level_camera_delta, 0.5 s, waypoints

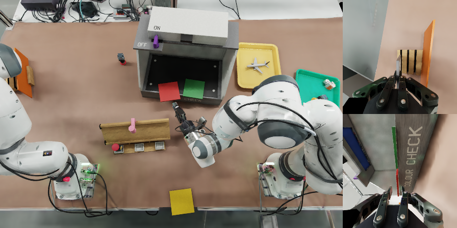R 8 953 397, -47 0 88, 1 100 0, 31. L -984 891 596, -22 97 -11, 92 25 31, 7. Camera 1042, -1 94 35, 100 1 0

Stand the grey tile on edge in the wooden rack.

R500500500500500500501 L495507502503499499493
